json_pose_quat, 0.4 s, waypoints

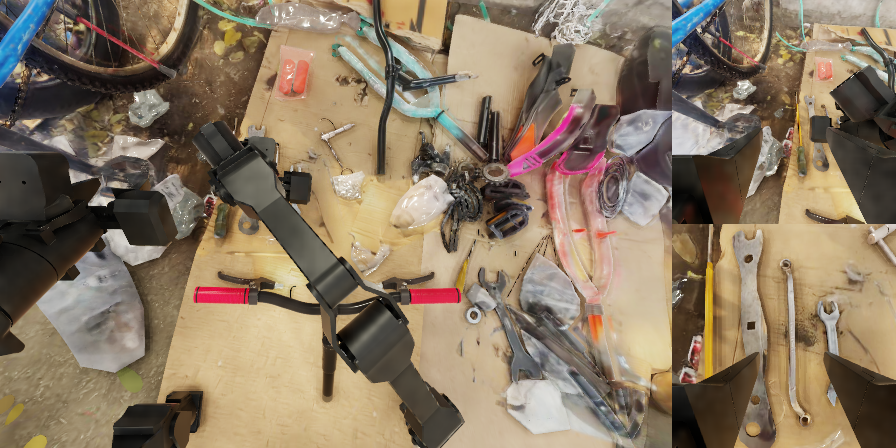R 451 85 53, 40 3 -92, -7 -100 -6, 59. L 351 228 285, 77 0 -64, -1 -100 -1, 59. Camera 216 -35 637, 24 -4 -97, 0 -100 4
{"right": {"position": [0.451, 0.085, 0.053], "rotation": [0.021, -0.978, 0.039, -0.203], "gripper": 0.059}, "left": {"position": [0.351, 0.228, 0.285], "rotation": [0.003, -0.905, 0.008, -0.426], "gripper": 0.059}}

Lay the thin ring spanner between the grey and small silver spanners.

{"right": {"position": [0.451, 0.085, 0.057], "rotation": [0.021, -0.978, 0.038, -0.202], "gripper": 0.058}, "left": {"gripper": 0.058}}
